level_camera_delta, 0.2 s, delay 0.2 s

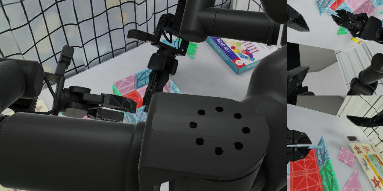R 11 811 625, -31 60 -74, -44 60 67, 6. L -31 689 515, 92 38 5, 38 -87 -33, 87. Camera 872, 0 77 64, 100 0 0

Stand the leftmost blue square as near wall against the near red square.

R503510500501499500494 L500500500500500500501
